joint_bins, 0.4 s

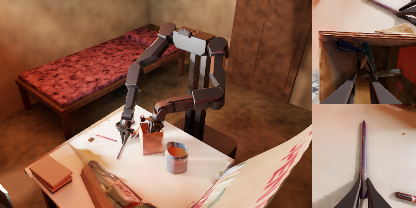R joints -58 4 97 -30 -81 0 13, 644 -23 13, 61 37 -70, 51 -86 0, 10. L joints 62 -29 -80 76 64 16 -60, 567 146 130, 36 -10 -93, -52 -85 -11, 21. Camera 1543 1059 1255, -61 -55 -56, -67 74 0

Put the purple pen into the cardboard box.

128 127 128 128 128 127 128 0 132 125 131 135 129 130 120 56
